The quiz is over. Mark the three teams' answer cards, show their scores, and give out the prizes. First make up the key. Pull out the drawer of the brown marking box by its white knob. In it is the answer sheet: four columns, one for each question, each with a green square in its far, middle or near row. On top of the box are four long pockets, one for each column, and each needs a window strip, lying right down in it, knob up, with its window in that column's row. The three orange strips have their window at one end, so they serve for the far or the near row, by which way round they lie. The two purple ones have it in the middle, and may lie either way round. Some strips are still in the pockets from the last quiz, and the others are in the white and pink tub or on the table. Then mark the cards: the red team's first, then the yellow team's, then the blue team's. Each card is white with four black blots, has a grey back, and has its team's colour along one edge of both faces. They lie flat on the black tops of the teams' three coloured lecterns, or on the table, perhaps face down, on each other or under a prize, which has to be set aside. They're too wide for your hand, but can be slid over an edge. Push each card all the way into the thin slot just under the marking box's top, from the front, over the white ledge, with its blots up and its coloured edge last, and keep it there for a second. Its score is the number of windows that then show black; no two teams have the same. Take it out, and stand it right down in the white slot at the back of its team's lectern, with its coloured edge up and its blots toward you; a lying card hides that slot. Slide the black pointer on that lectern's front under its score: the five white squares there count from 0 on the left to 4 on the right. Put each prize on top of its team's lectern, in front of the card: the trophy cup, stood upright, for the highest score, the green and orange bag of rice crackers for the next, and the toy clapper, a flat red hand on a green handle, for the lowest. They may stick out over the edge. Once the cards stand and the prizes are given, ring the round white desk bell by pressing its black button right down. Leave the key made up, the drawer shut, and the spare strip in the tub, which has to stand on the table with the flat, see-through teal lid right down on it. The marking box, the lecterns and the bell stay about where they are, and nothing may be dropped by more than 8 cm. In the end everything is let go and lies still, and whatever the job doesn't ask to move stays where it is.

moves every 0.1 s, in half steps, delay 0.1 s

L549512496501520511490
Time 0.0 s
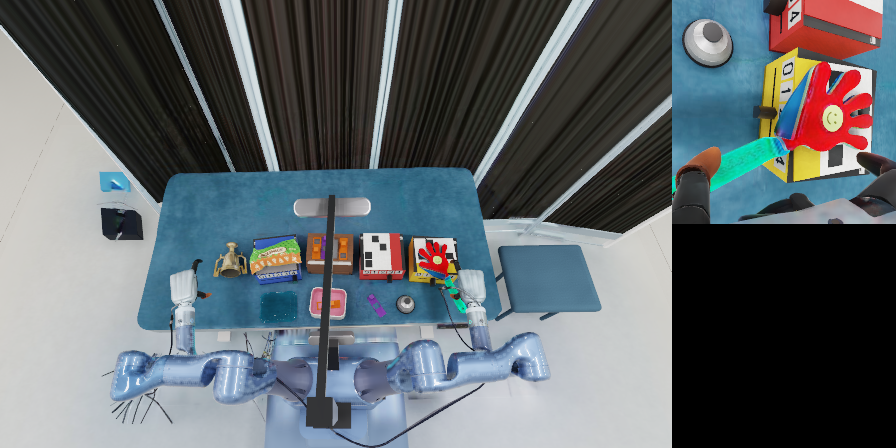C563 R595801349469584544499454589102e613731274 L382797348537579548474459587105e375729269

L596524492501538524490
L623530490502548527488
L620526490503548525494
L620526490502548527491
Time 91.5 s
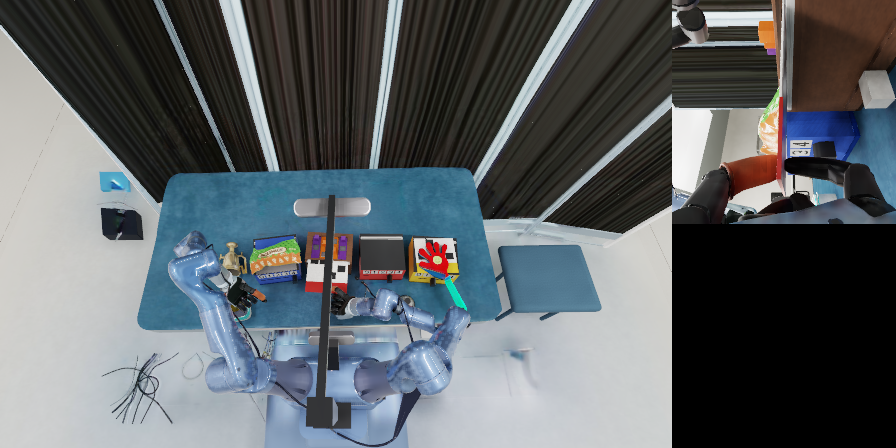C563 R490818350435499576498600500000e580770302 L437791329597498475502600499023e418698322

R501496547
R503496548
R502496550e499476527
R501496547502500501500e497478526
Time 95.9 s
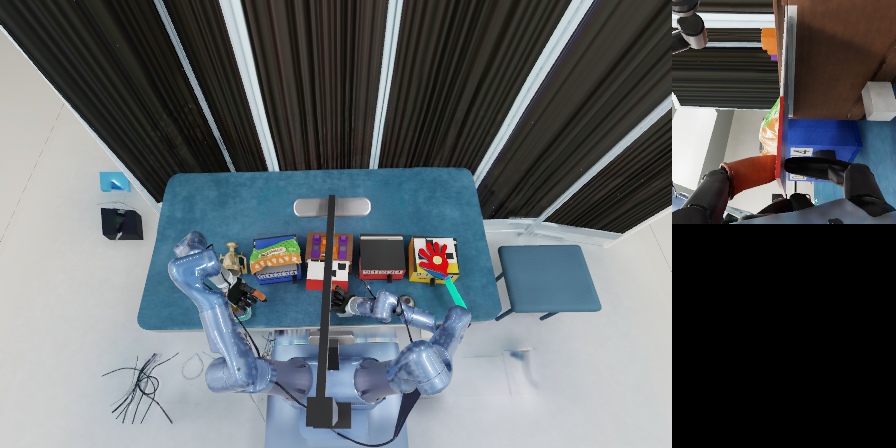C563 R490818349435495576498600504000e581770301 L437791329597498475502600499024e418698322

R497504490
R497504490
R497506490
R499506492
R498504493
R498504493
R498504493
R499504494
R499504494
R499504494
R499504494
R499504494
R499504494
R499504494
R499504494
R500502497
hold
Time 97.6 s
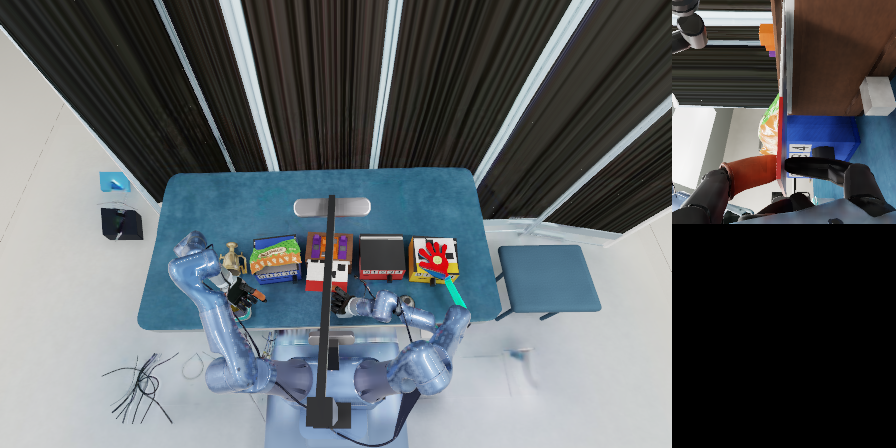C563 R490819349434496575498600503000e581770301 L437791329597498475502600499024e417699322

hold
hold
R500500472 L511496499484478488500
R498498445 L521492499467454474500
R510472455501488488500 L525492494459446468500
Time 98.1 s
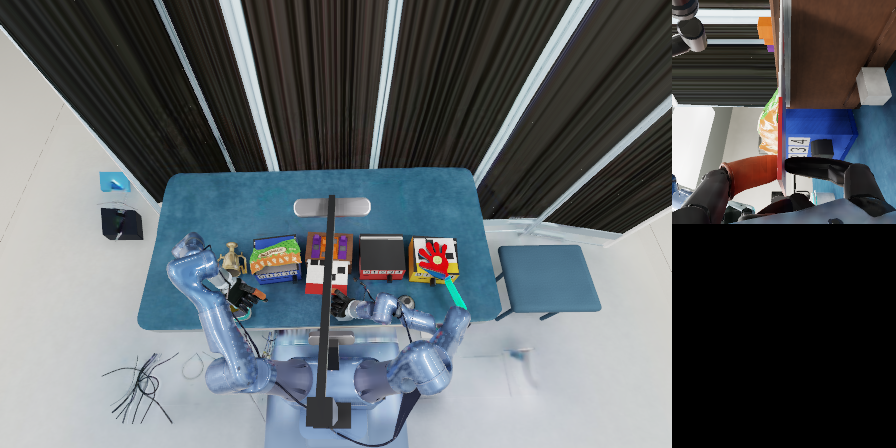C563 R489819342434498575498600501000e581769303 L439791329599489492511599489024e414703322

R525444479506476477500 L527492495460444466500
R542412518511462463500 L528490500459444468500
R550398537512452453500 L528490504456446468500
R550392552513448452500e487332600 L526490513456448468500
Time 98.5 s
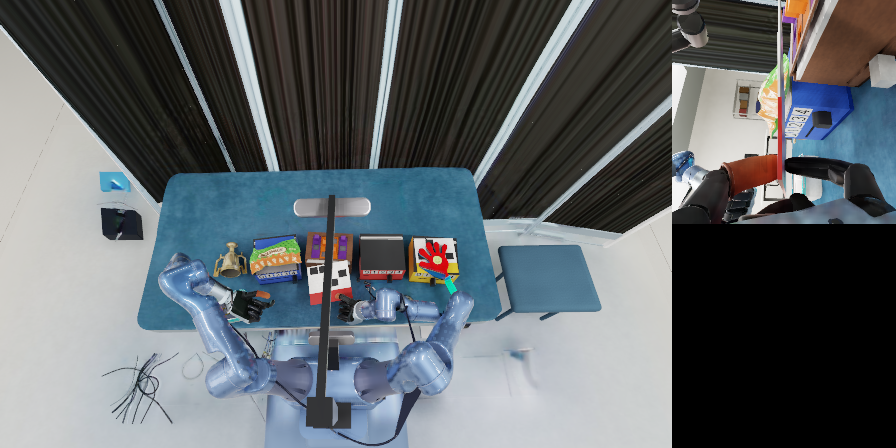C563 R498806341418515555522597507000e581754314 L444789330588472537540587471024e405714320

R544400548510448452500e478340569 L522490520455448470500
R542410551510450452500 L521490532451450472500
R537420553510448452500 L521488542448452472500
R535432556509448453500 L519488553448456472500
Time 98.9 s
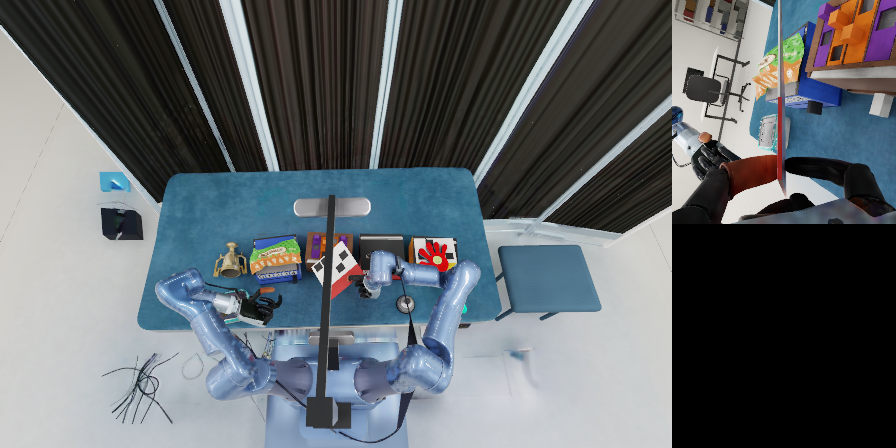C563 R507789349413545521549583527000e575727327 L447787336562478575567565464024e401721318

R531440558510450455500 L517488559445458472500
R531448558510450455500 L512490563445460472500
R530452562512448453500 L509490563445460472500
R530456565512448453500 L501494560444460474500
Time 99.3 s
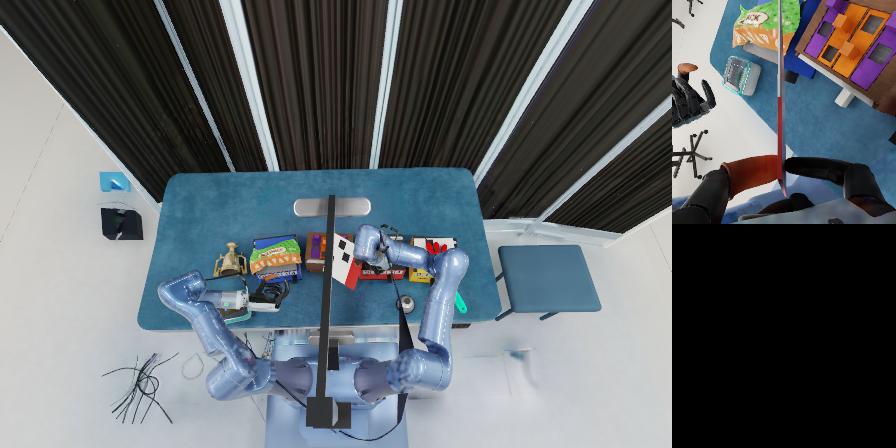C563 R516779360435575487558560555000e562712330 L449786351530510595590531468024e401724319

R528458565512448453500 L498498554443462475500
R526462564510448452500 L488504547445462477500
R525466565510448452500 L483508540445462477500e491484493
R522472566512448453500 L474514533443462475500e487486490
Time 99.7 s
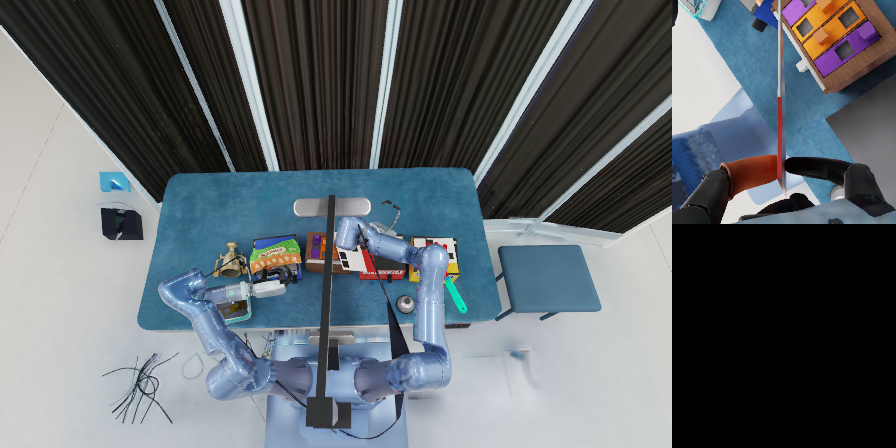C563 R522773370470591472551540576000e552707330 L448788359512543589598507484024e401722319

R524476567513448452500 L466516530446462475500
R525484568512450449500 L466516530447460473500
R525490568512450449500 L470514535447460471500
R525504571512452446500 L472508539449460468500
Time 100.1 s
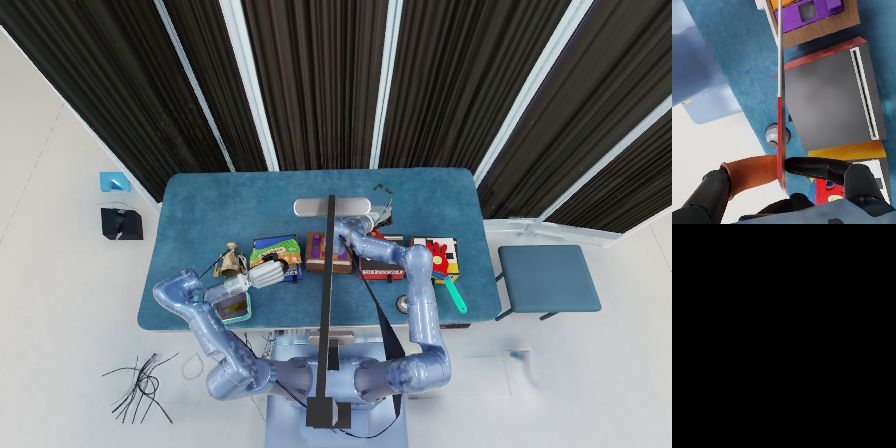C563 R530771383522595476528518594000e545708330 L440792366502578562597483518024e400719317

R527514572515454443500 L475504541452458467500
R522530569516456444500 L477504543453458466500
R522538566515460446500 L478502544453458466500
R511548541508476468500 L477502545453456466500
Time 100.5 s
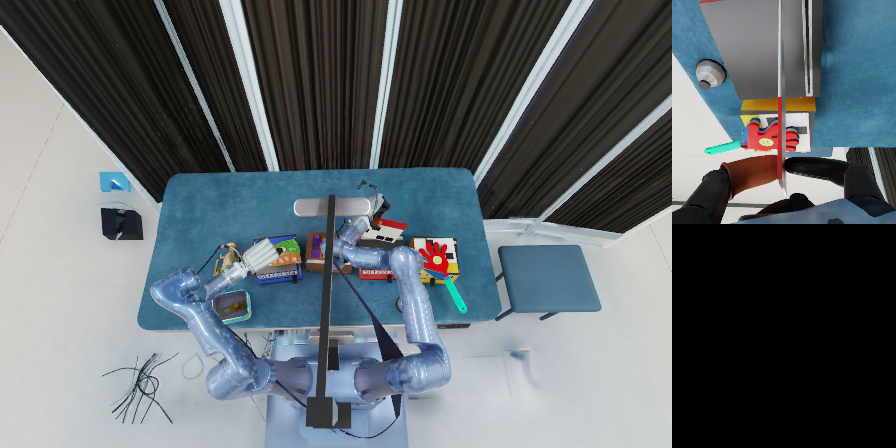C563 R535777395558581493507504600000e541713331 L436793373509593535583473550024e400715317

R499550520505490491500 L477502545453456466500
R493528509 L486500527474474482500
R493508505 L494498511494494498500
R492494507
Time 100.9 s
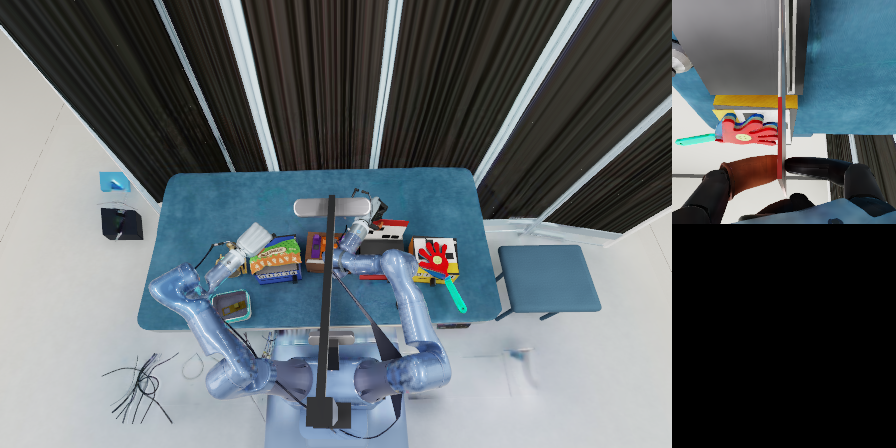C563 R536784396562578495504503600000e539719332 L433793379518597518567474570024e402710318

R492494507
R494494508
R494494508
R492496507
R492496507
R492496507
R493496505
R493496505
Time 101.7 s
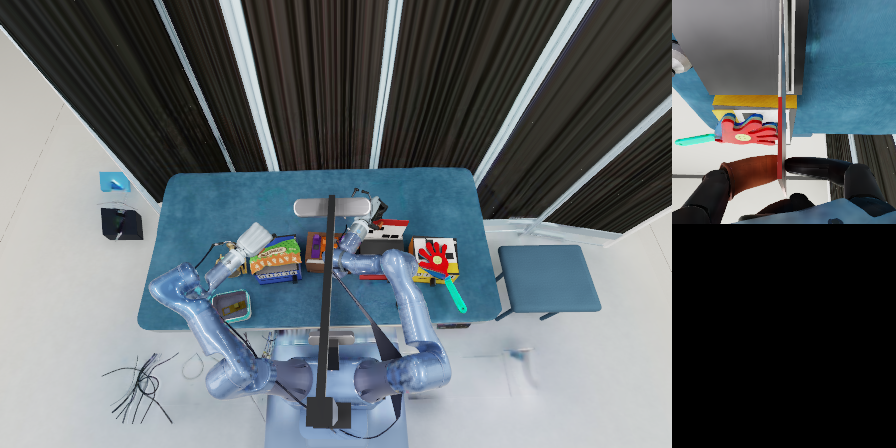C563 R536783397562578496504502600000e539719332 L433793379518597518567474569024e402710318

R495496503
R496496505
R496496505
R496496505
R496496505
R496498505
R498498503
hold
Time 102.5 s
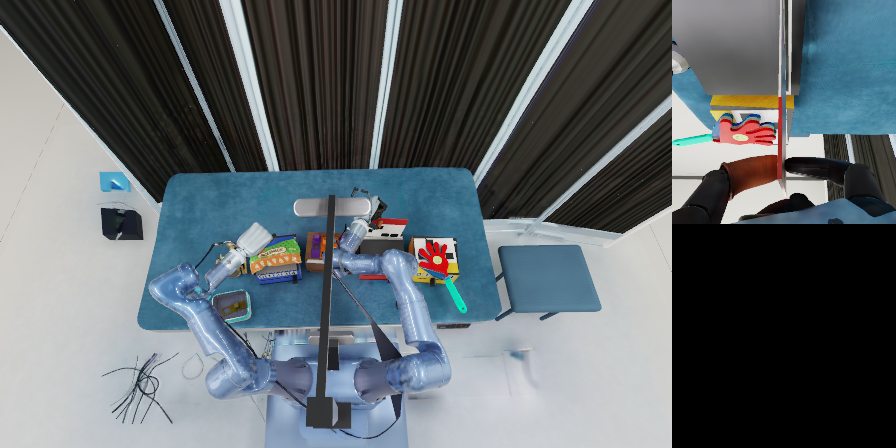C563 R535783397562579497503502600000e539719332 L433793379518597518567474569024e402710318

hold
R501508498
R504518498
R504522498
R500518500
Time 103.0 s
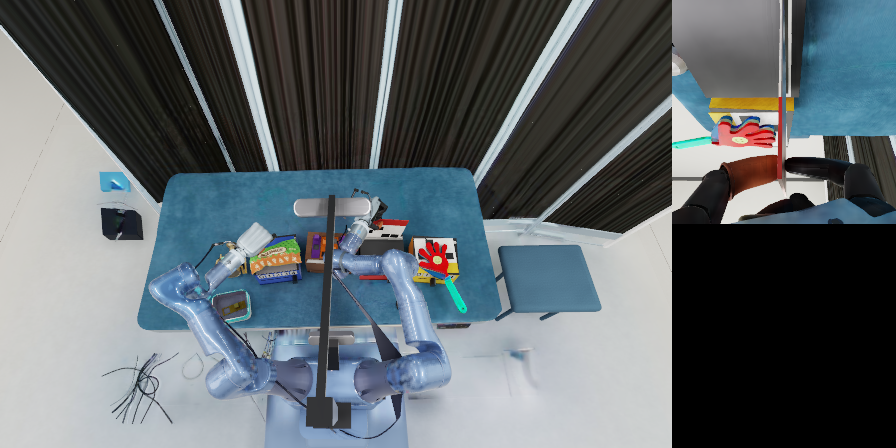C563 R536786397561579497503502600000e539721332 L433793379518597518567474569024e402710318

R499514502
R500516500
R508514499501500498500
R517512498
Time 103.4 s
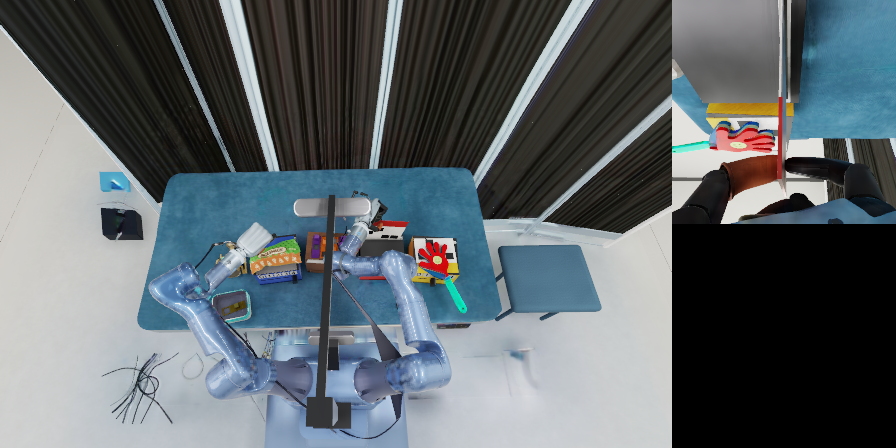C563 R537788397562579497503501600000e539723332 L433793379518597518567474569024e402710318

R508508499501500496500
R498506499500500490500
R491506498500500490500
R493506499500500490500
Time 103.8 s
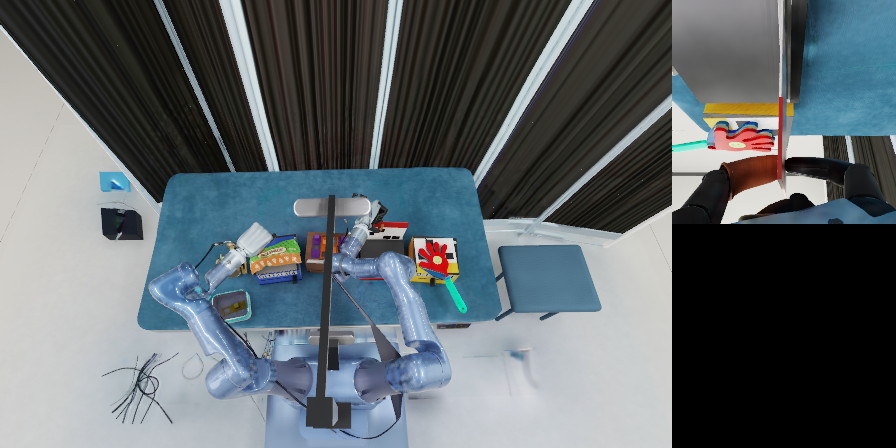C563 R537790397565576498503501600000e537725331 L433793379518597518567474569024e402710318

R493506499500500490500
R491506498500500490500
R493516499501500493500
R493526499
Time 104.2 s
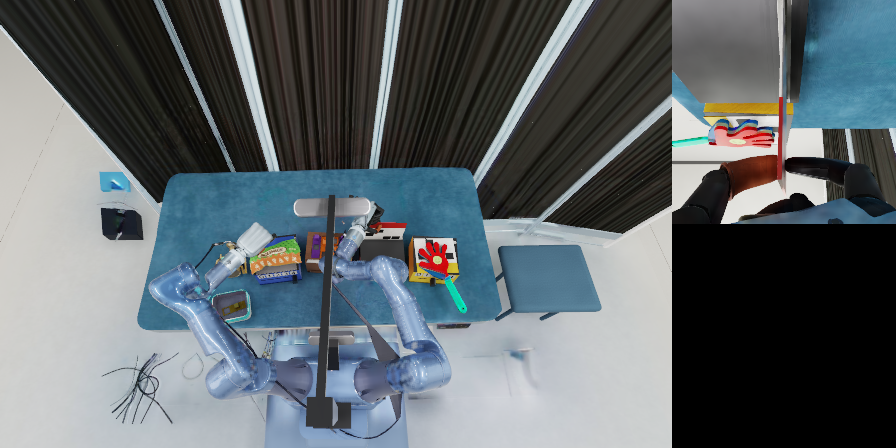C563 R535792397569572498503500600000e533728330 L433793379518597518567474569024e402710318

R496520499
R496506499
hold
hold
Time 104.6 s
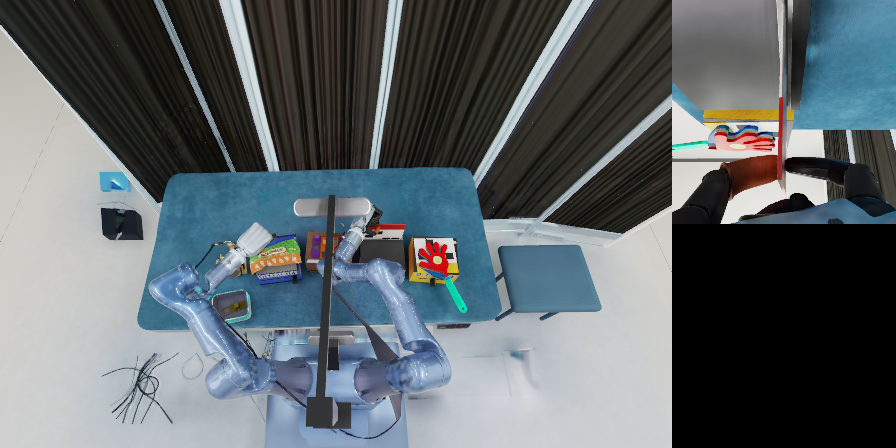C563 R535794397570572497503501600000e531731330 L433793379518597518567474569024e402710318

R497500500500500500528
R497500500500500500528
R498502499500500500519
R498502499499500502505
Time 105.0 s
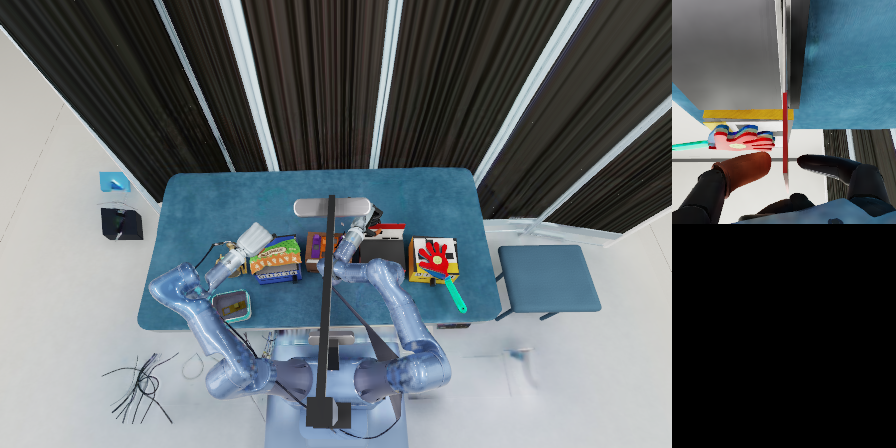C563 R535794397570572497503501600021e531731330 L433793379518597518567474569024e402710318

hold
hold
hold
R500472497500498500500
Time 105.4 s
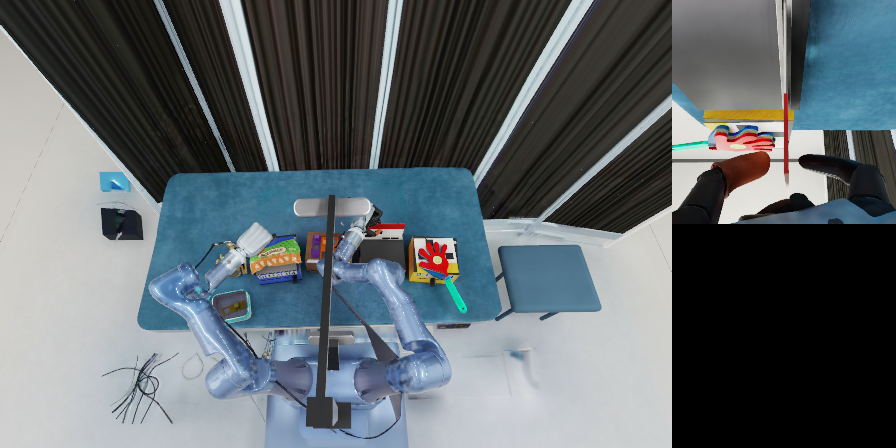C563 R535794397569572497503501600021e533729330 L433793379518597518567474569024e402710318

R500444497500496500500
R513440474507470495507
R521460448509444492507
R539490434499432492508
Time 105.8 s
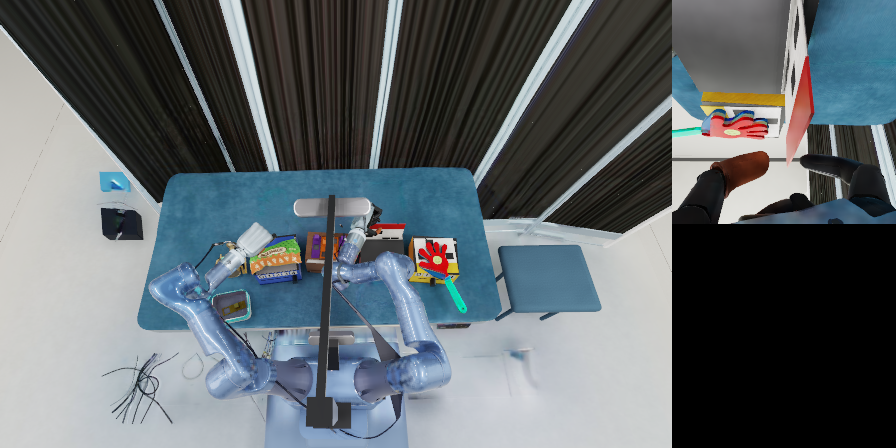C563 R535786391569571514481499598025e542720331 L433793379518597518567474569024e402710318

R540504440494430495506
R537524440484430498506
R534536440480430499505
R532548436480430499506e635468449
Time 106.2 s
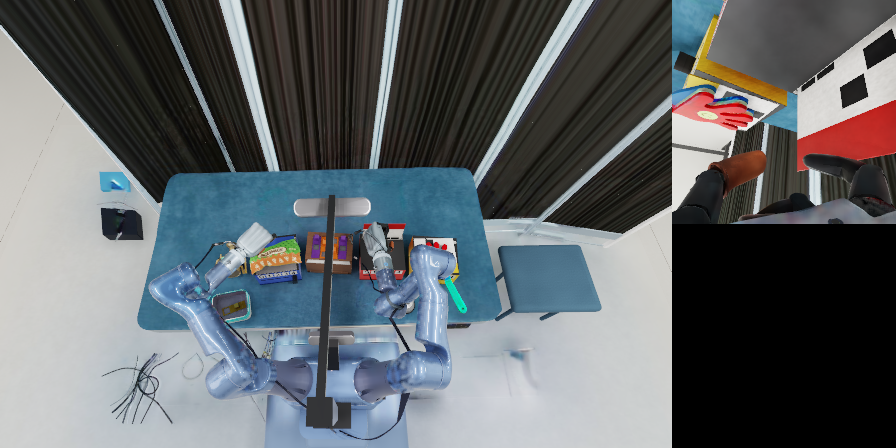C563 R542789379556573540437507577029e565711328 L433793379518597518567474569024e402710318

R530562430480428499505
R525588420489430501505
R524608412497432500505e583582469
R509628405505444504505
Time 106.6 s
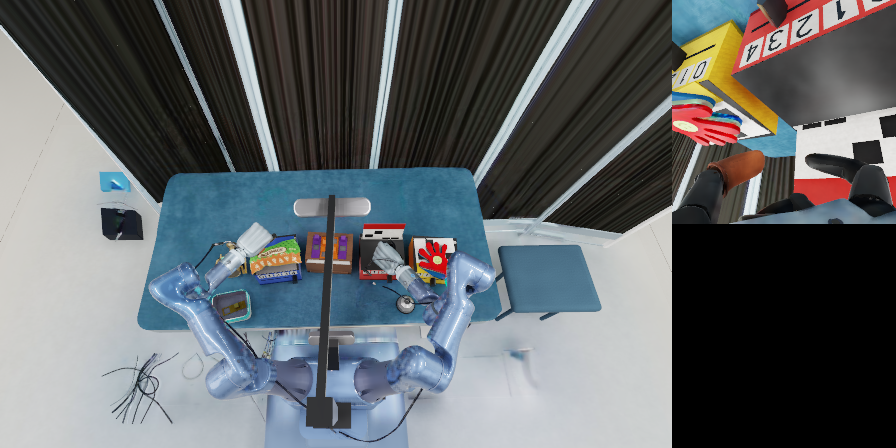C563 R547803368534576555410509542031e583716321 L433793379518597518567474569024e402710318

R494624417514460508505
R485606448514474511505
R488594470513482510500
R492568501508490506500
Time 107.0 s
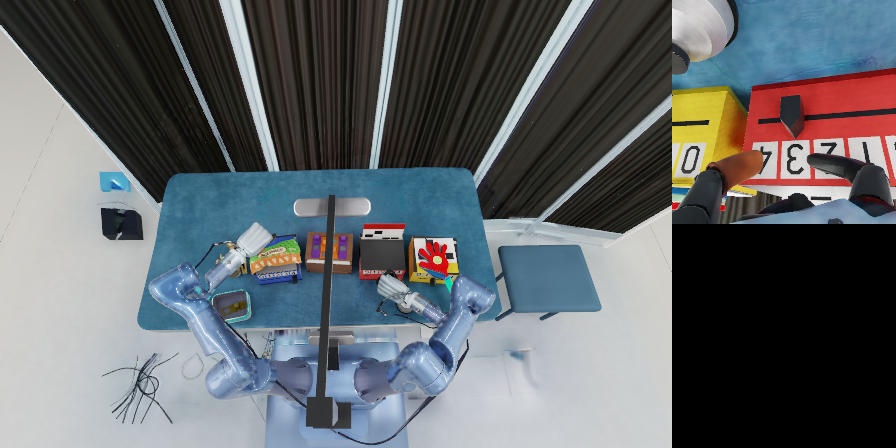C563 R546826357517571568403501522033e590741315 L433793379518597518567474569024e402710318

R494550521
R483526525503500500492
R473516512500500500492
R461506505499500502488
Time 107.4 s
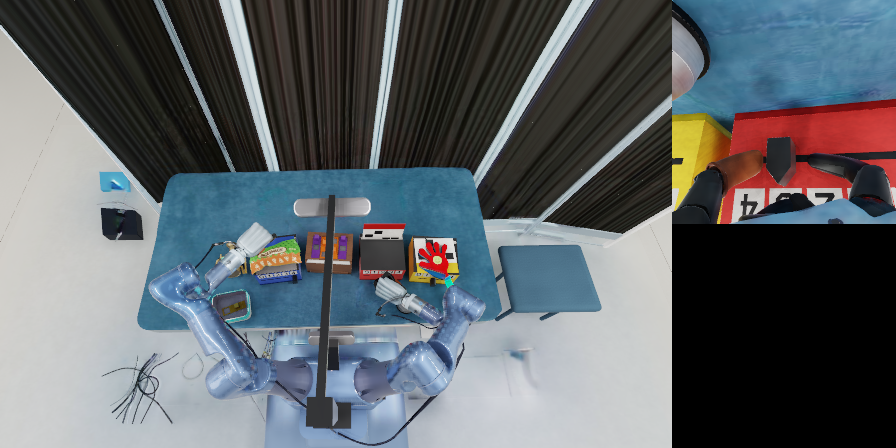C563 R543833360515571569402500521032e587751314 L433793379518597518567474569025e402710318

R458500502500500500490
R454500500
R454500500
R454500500
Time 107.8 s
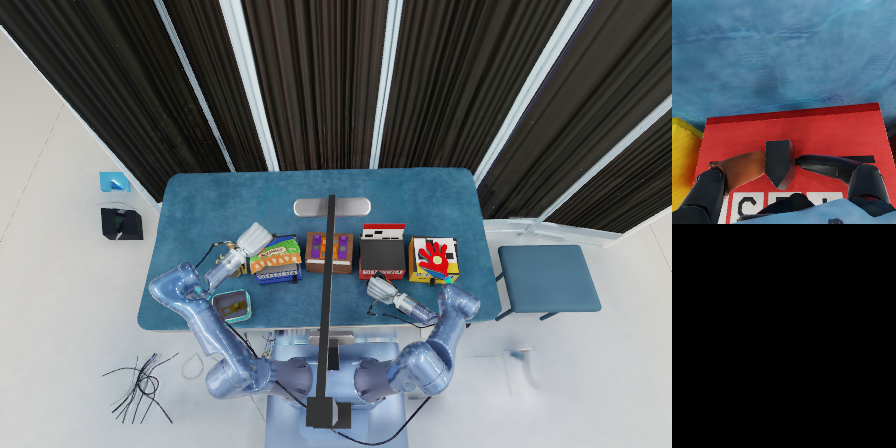C563 R535833360516570569402501521021e584752316 L433793379518597518567474569025e402710318

R456500498
R473500499
R488500499
hold
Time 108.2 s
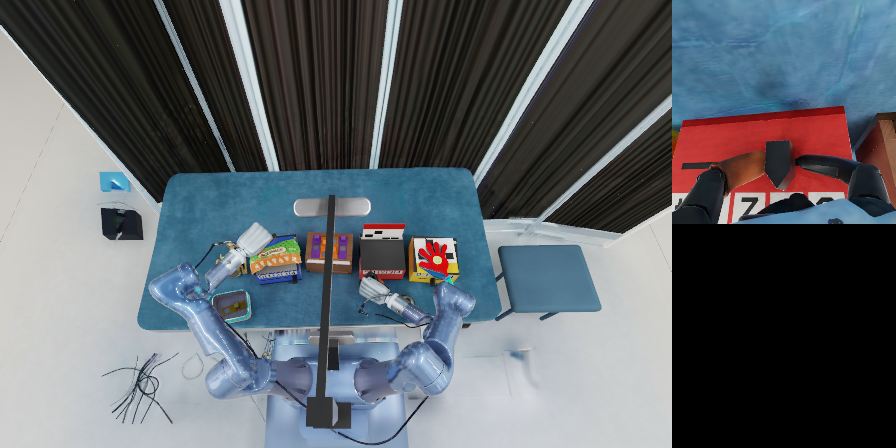C563 R530833360515571569402500521021e582752317 L433793379518597518567474569025e402710318

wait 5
R501488488500500500511
R505478478500500500511
R509448482501512506507
R513424490500524510505
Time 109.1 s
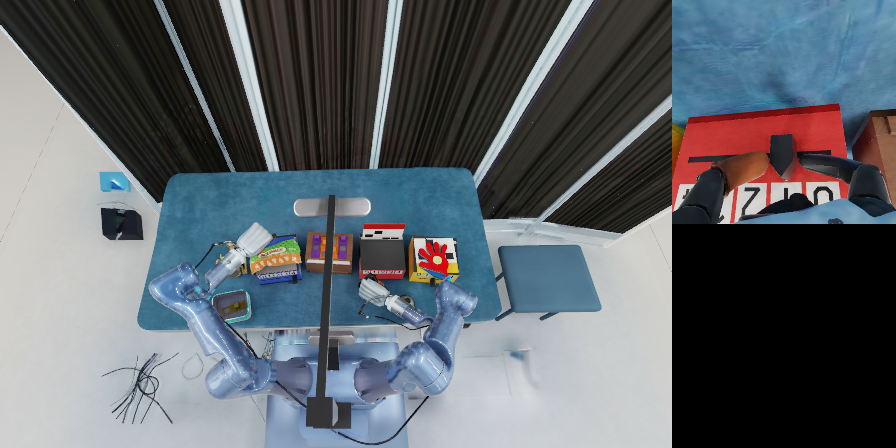C563 R530826356517571568403498526024e585748317 L433793379518597518567474569025e402710318

R519400520498546522507
R527390547499562527507
R537390557500568533508
R542396553500570536506
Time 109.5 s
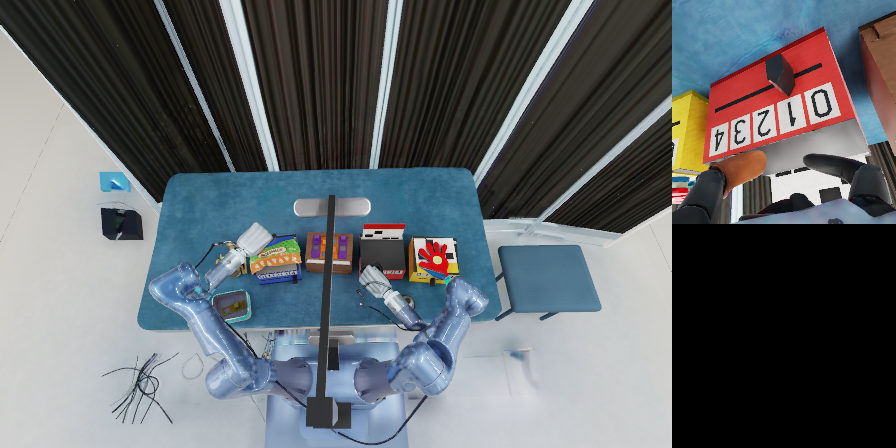C563 R533807363527575560420483557029e588745316 L433793379518597518567474569025e402710318

R552408547503568538508
R556420542504564544507
R570438535505564545507
R576446530507564546506
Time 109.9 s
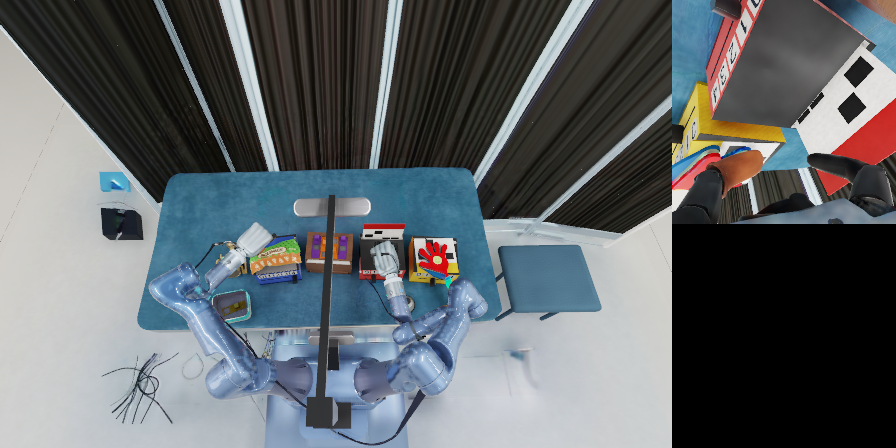C563 R544789372528582549462463585034e588748314 L433793379518597518567474569025e402710318

R594468513501564541507
R610480500496566540506e510538467
R622500481490564535507e520538455
R626514470485562532506
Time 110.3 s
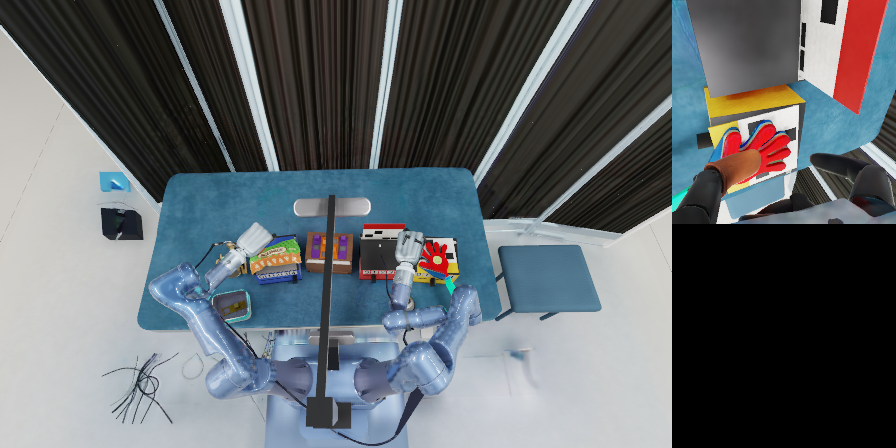C563 R568785372522592533519462591039e590755308 L433793379518597518567474569025e402710318

R623528454484558530506
R616534447486558534506
R604546429489556540507e521540432
R589554417495556545506e516548416
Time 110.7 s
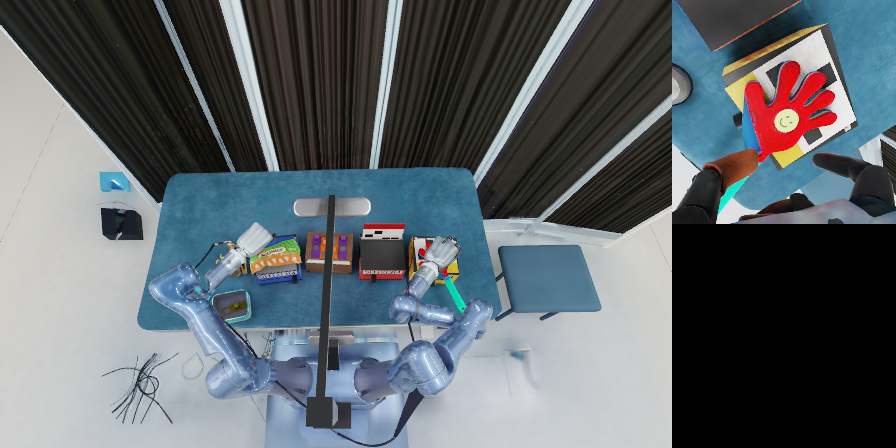C563 R587790363510597520556478580043e593760298 L433793379518597518567474569025e402710318

R573564405500554551506
R564566400502552552505
R537542437499532530500
R512514479498510509500
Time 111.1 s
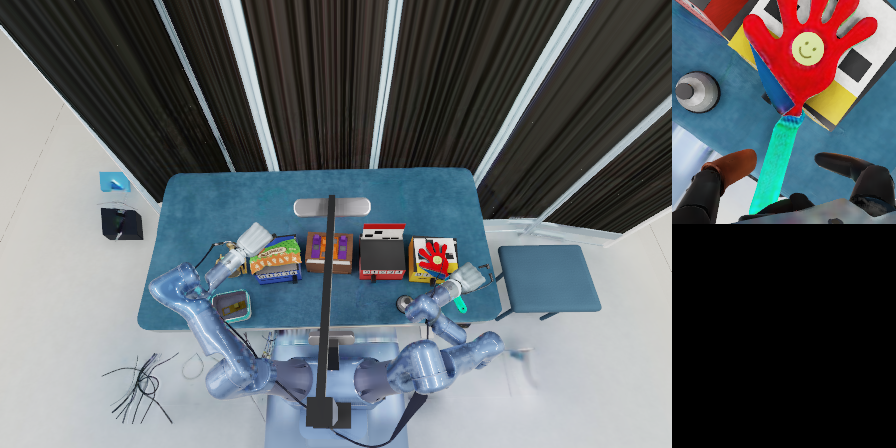C563 R599802346486597521582500557045e596766284 L433793379518597518567474569025e402710318

hold
hold
R504502498
R504502498
R504500498
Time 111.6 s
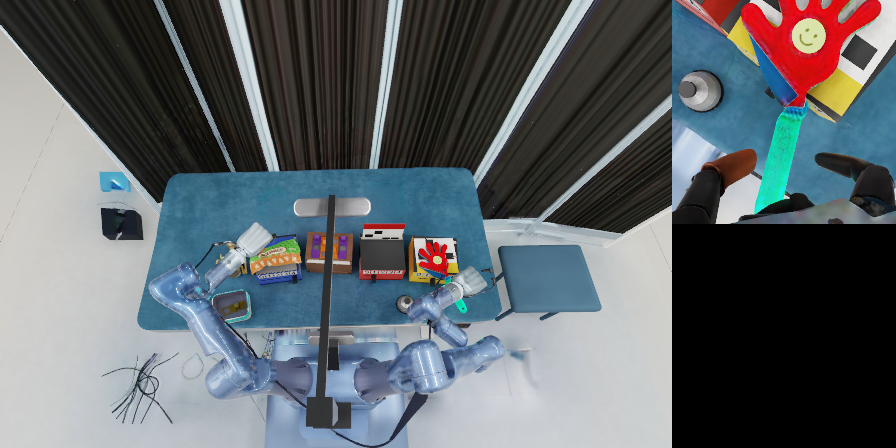C563 R598802346485597521582500557045e596767281 L433793379518597518567474569025e402710318

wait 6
R500520500
R500538500
R497546498
R498544499
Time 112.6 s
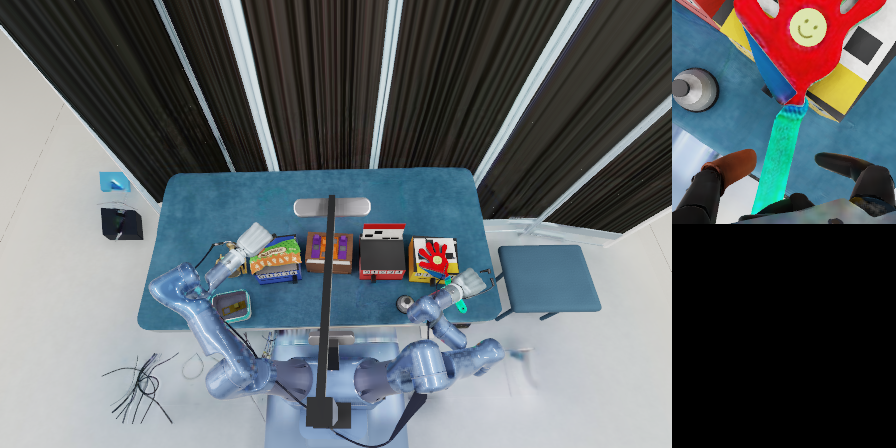C563 R599809346485597521583500556045e595769278 L433793379518597518567474569025e402710318

R498546499
R498546499e484520475
R498528499500500500460e487516484
R497508500500500500460
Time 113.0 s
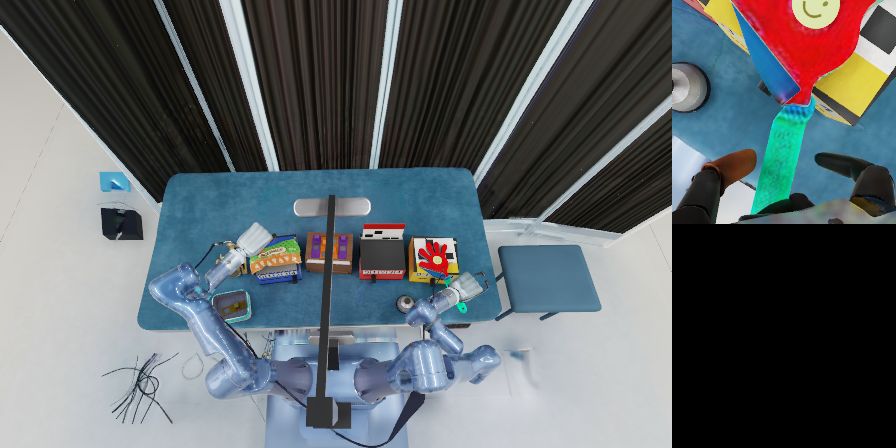C563 R599816346485597521583501556028e594771275 L433793379518597518567474569025e402710318

R499500502501500498475
R499500502500500500479
R499500502500500500479
R499500502500500500479
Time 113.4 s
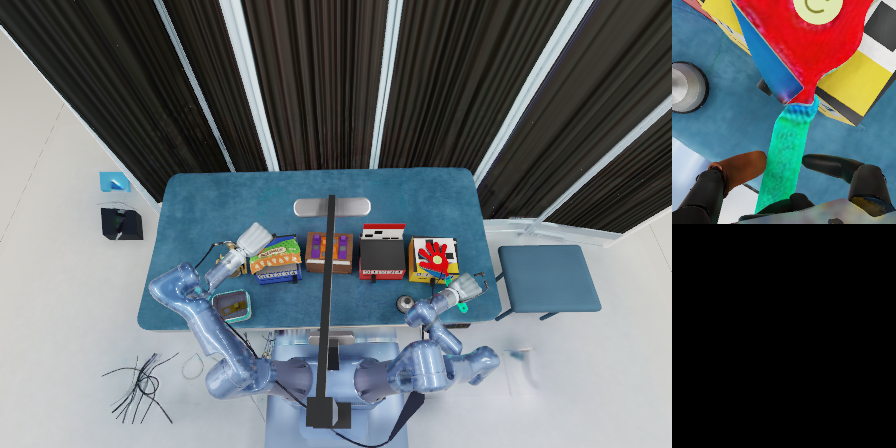C563 R599816346485597521583500556026e593772275 L433793379518597518567474569025e402710318

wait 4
R499482502
R500464500
R502456501
R500456500
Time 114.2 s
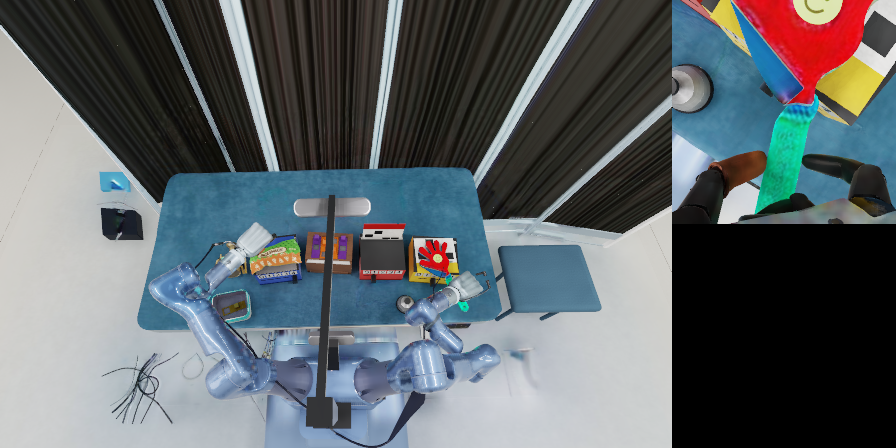C563 R599810346486597521583500556026e594771277 L433793379518597518567474569025e402710318

R500474500
R502492501
hold
hold
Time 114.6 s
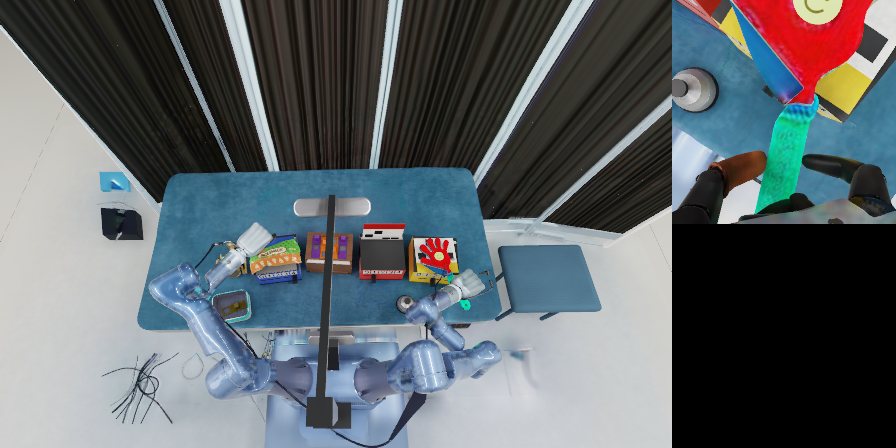C563 R599807346485597521583500556026e595769275 L433793379518597518567474569025e402710318

hold
R550496481507508501490
R601494463512518501490
R631494453513524503490
R625492461513522506490
R612510484502528501490
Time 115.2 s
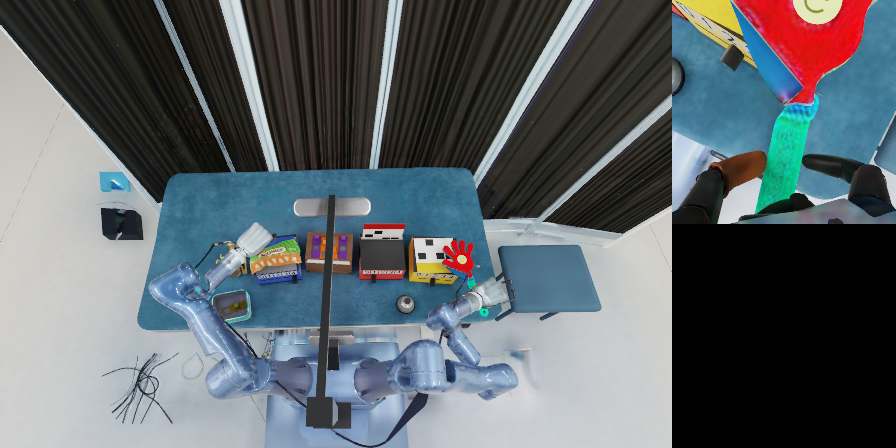C563 R621806339487594533590498544026e599765266 L433793379518597518567474569025e402710318

R597530506490534500490
R553572514488530499490e491518572
R528604504489526494490e473534563
R495620503488512499490
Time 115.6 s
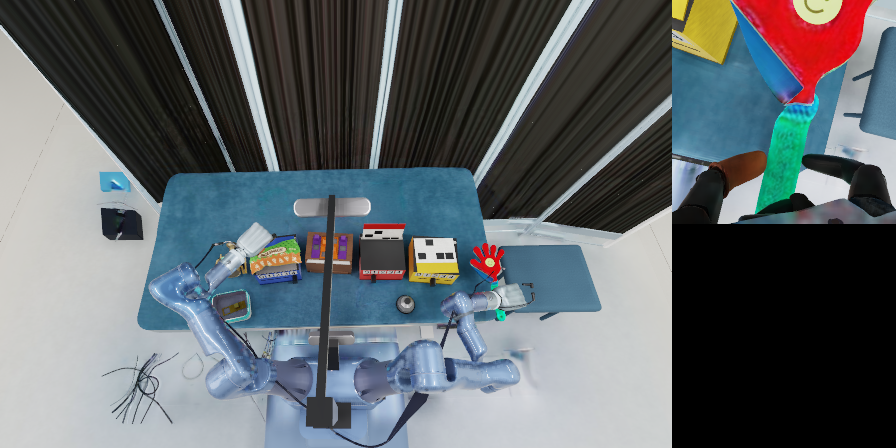C563 R636823339496596527598498520026e598767271 L433793379518597518567474569025e402710318

R480612515495502503490
R482594514
R488576509
R496552505
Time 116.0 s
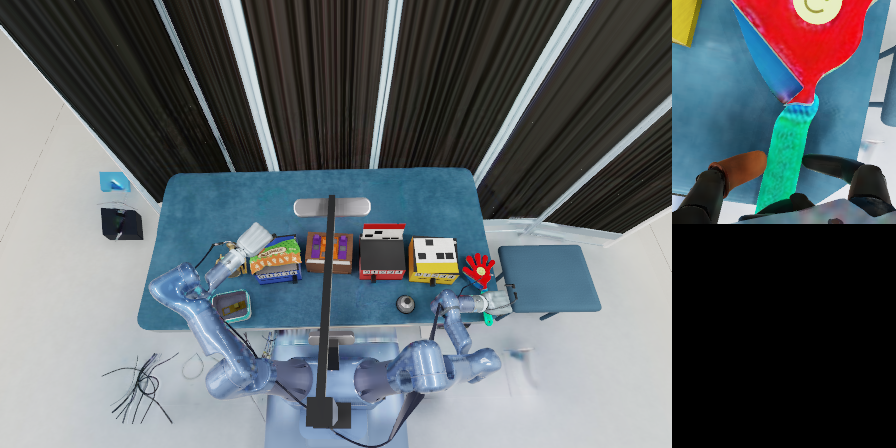C563 R634839340495597526598500519026e592772275 L433793379518597518567474569025e402710318

R493540505
R498518503
R496506505
R498502503
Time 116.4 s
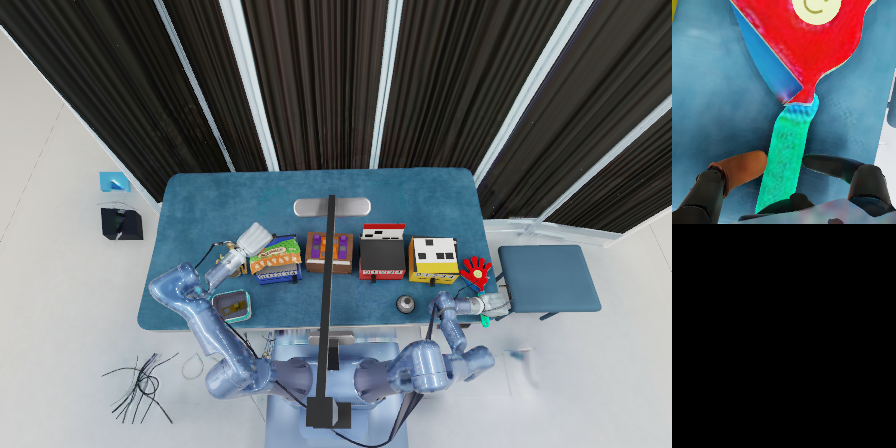C563 R634844340495597525598500520026e590774277 L433793379518597518567474569025e402710318

R496502502
R496502502
R496502502
R496502502
R496502502
R496502502
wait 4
R497502500499498502531
R497502500499498502531
R500502500500500500521
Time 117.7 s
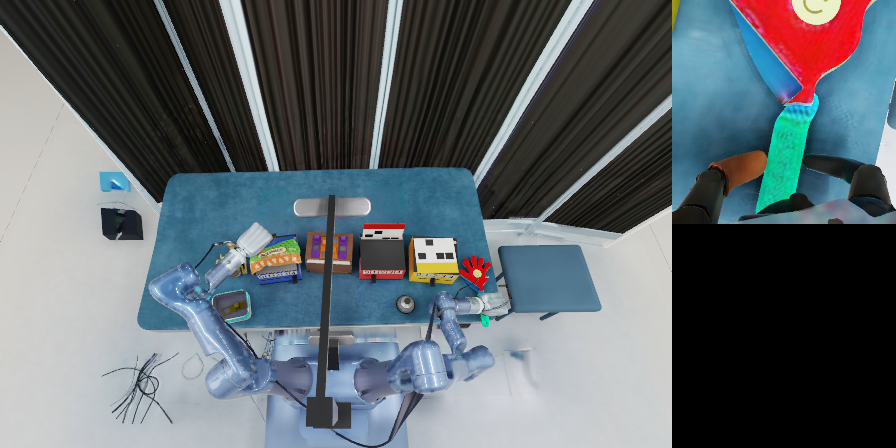C563 R633844341494597525598500521041e590774277 L433793379518597518567474569025e402710318

R505500497500502500507
R504500495500500500505
R502500497
R502500497
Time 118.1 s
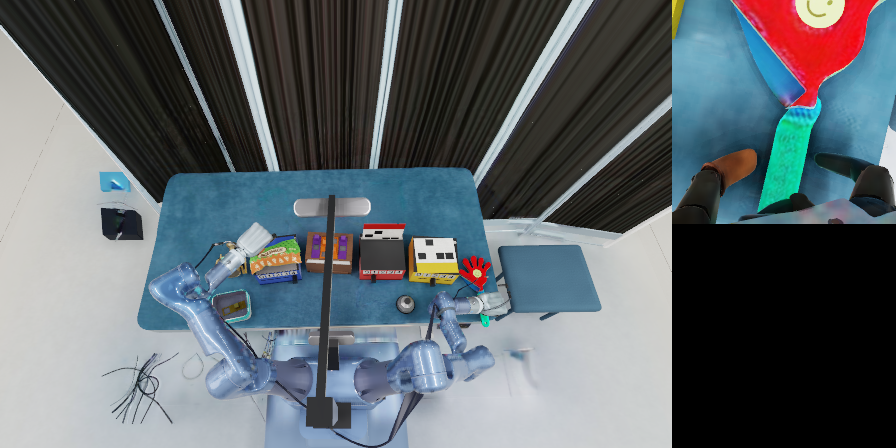C563 R633844341494597526598500522044e591774276 L433793379518597518567474569025e402710318

R502468497
R502436497
R495412506497490495500
R476412514492476494500
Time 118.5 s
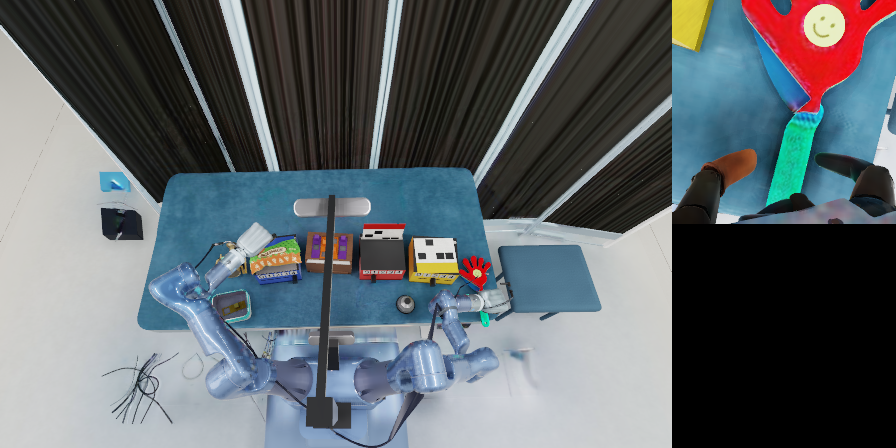C563 R631834342493597524597501526045e594771275 L433793379518597518567474569025e402710318

R448418530491458493496
R435424538489448491500
R428430550487440490500
R431434558489434491500e546432513
